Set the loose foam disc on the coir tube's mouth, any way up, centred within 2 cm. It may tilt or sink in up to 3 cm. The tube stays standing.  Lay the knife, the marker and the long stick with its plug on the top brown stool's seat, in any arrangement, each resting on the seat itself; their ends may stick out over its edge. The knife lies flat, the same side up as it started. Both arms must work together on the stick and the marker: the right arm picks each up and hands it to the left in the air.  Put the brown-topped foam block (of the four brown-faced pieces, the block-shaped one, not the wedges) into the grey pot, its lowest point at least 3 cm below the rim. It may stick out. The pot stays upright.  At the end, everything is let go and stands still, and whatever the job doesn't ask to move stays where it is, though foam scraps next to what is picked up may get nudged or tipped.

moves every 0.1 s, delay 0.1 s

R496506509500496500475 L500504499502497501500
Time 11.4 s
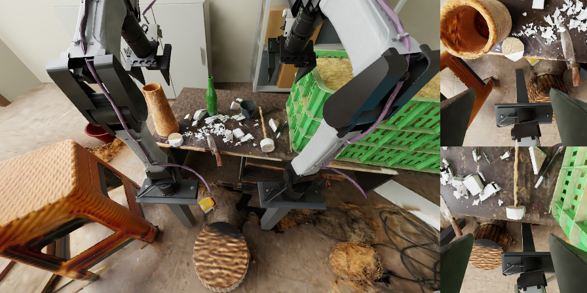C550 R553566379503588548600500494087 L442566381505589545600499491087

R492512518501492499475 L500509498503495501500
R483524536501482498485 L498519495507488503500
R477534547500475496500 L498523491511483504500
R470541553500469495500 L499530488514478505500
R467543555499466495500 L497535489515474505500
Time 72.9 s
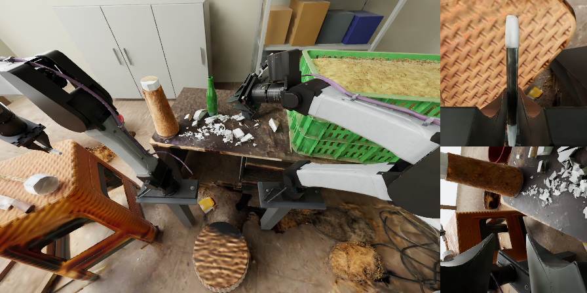C550 R509580369439540569565575513035 L350597329465592516532495595011

L477521481496491503490
L492521488498495501490
L500525490499496499490
L503520491499497498490
L503511491499497498490
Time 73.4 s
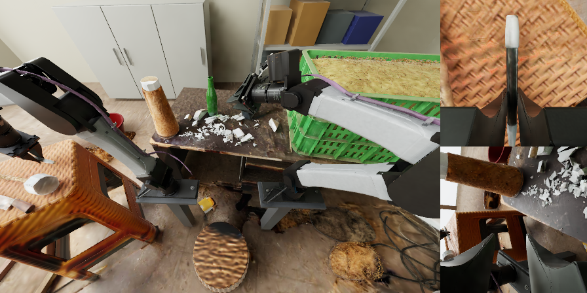C550 R509580369439540569565575513035 L341606325460591510524500597011

L501504492
L500503492
L500503492
L500503492
L501503493
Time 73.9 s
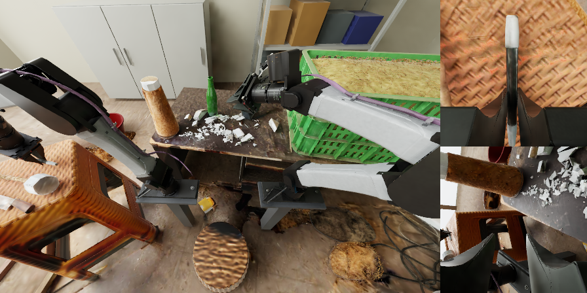C550 R509580369439540569565575513035 L341607324460591509523500597011

L501503496
L501502499
hold
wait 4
L500502500
L500504500
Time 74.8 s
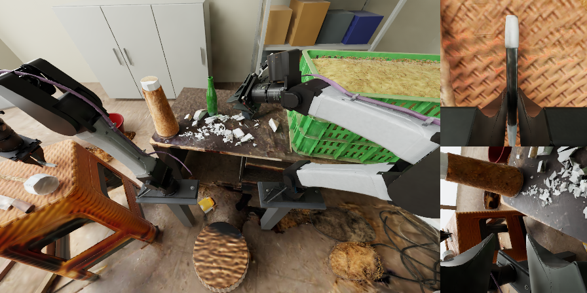C550 R509580369439540569565575513035 L341608323460591508522501598011

L501503500
L501503500
L502503500500500499518
L502502500500500499518
L503502500500500499514
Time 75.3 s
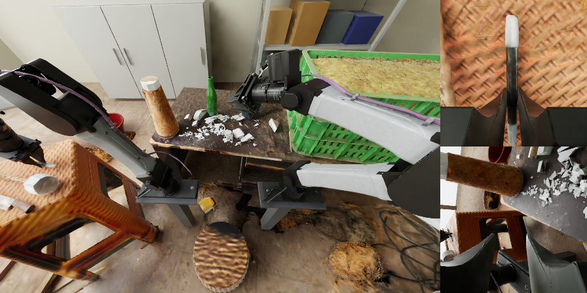C550 R509580369439540569565575513035 L341608322459591507521502598020

L503503503
L502492503
L501482503
L498465503
L489449504501501503500
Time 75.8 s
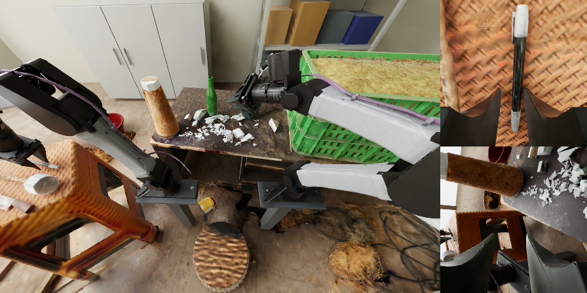C550 R509580369439540569565575513035 L343606322463593506521502598027

L488453504501501504500
L489464504501501504500
L493482504
L495493504
L497497503
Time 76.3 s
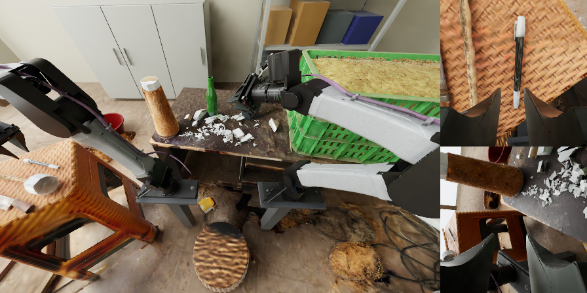C550 R509580369439540569565575513035 L340592322460592507521502598027

L498496503
L498495503
L498495503
L498496503
L499498503
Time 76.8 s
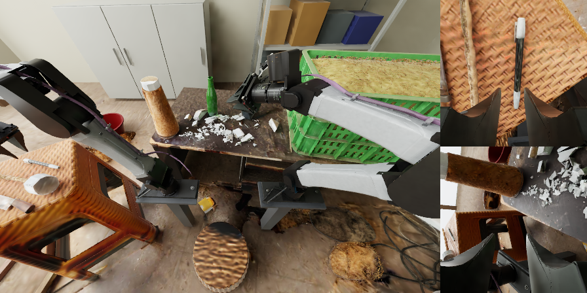C550 R509580369439540569565575513035 L340591322460592507521502598027

L499499503
L500500503
hold
hold
hold
